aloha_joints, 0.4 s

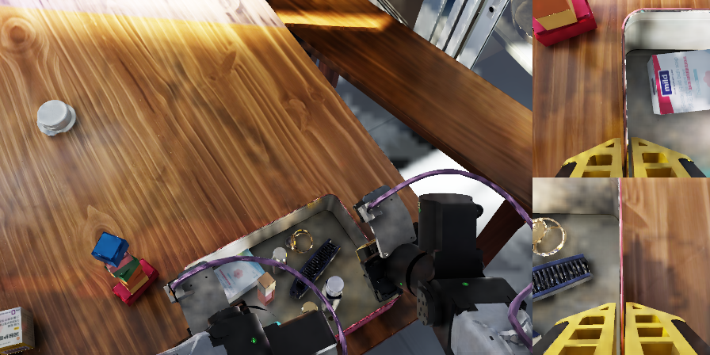R joints 8 82 39 -13 -17 -23, 321 -139 69, 49 36 -79, 59 -81 -1, 2. L joints -60 90 52 -56 -32 -97, 194 71 71, 43 33 -84, 59 -81 -1, 2. Camera 56 -16 802, 44 4 -90, 10 -100 0
[-1.044, 1.578, 0.909, -0.979, -0.565, -1.695, 0.02, 0.135, 1.425, 0.672, -0.225, -0.297, -0.400, 0.02]

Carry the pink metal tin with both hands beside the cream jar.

[-1.045, 1.571, 0.911, -0.989, -0.576, -1.696, 0.00, 0.132, 1.422, 0.681, -0.223, -0.308, -0.407, 0.00]
